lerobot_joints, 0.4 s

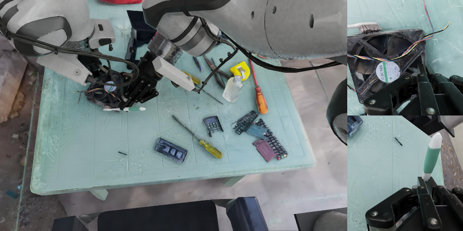R joints 48 44 -14 -93 70 107 -17, 409 70 82, -53 63 -58, 3 69 72, 11. L joints 6 39 -39 -110 35 137 -21, 534 165 41, 0 1 -100, 55 84 1, 7. Camera 80 14 704, 42 -11 -90, -12 -99 7
{"right_j1.pos": 48.0, "right_j2.pos": 44.3, "right_j3.pos": -13.6, "right_j4.pos": -92.9, "right_j5.pos": 70.5, "right_j6.pos": 107.1, "right_j7.pos": -17.3, "right_grip.pos": 12, "left_j1.pos": 6.5, "left_j2.pos": 38.7, "left_j3.pos": -38.7, "left_j4.pos": -110.4, "left_j5.pos": 35.1, "left_j6.pos": 136.7, "left_j7.pos": -20.7, "left_grip.pos": 8}

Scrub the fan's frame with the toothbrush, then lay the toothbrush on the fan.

{"right_j1.pos": 47.5, "right_j2.pos": 43.6, "right_j3.pos": -13.7, "right_j4.pos": -93.3, "right_j5.pos": 69.5, "right_j6.pos": 106.5, "right_j7.pos": -18.2, "right_grip.pos": 0, "left_j1.pos": 6.5, "left_j2.pos": 38.7, "left_j3.pos": -38.7, "left_j4.pos": -110.5, "left_j5.pos": 35.2, "left_j6.pos": 136.8, "left_j7.pos": -20.7, "left_grip.pos": 0}
